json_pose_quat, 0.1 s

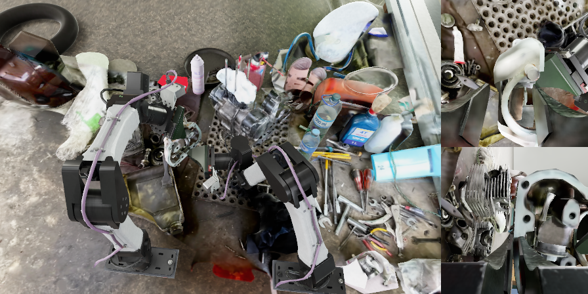R 337 157 209, -13 99 -6, -1 5 100, 6. L 371 192 290, 43 -55 -71, -56 -78 27, 54. Camera -118 21 1012, 52 3 -85, 10 -99 2
{"right": {"position": [0.337, 0.157, 0.209], "rotation": [0.042, 0.049, -0.725, -0.686], "gripper": 0.006}, "left": {"position": [0.371, 0.192, 0.290], "rotation": [0.230, 0.894, -0.237, 0.303], "gripper": 0.054}}

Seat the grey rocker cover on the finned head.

{"right": {"gripper": 0.000}, "left": {"position": [0.368, 0.194, 0.276], "rotation": [0.216, 0.904, -0.230, 0.289]}}
